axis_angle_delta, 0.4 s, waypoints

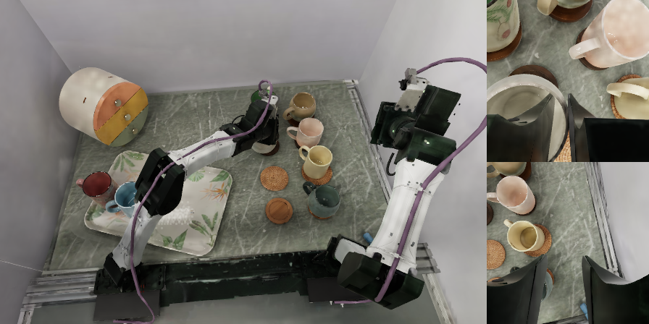R 265 -418 314, 78 -18 -61, -22 -98 0, 39. L 426 -172 109, 60 -57 -56, -52 -81 27, 13. Camera -140 -40 909, 50 -2 -87, -7 -100 -2

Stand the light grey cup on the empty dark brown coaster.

right position: -0.8 -0.4 -3.2; rotation: 0.31 0.94 -0.12 8.4; gripper: 3.9
left position: 0.5 -1.1 0.5; rotation: -0.56 -0.67 -0.49 6.2; gripper: 0.0
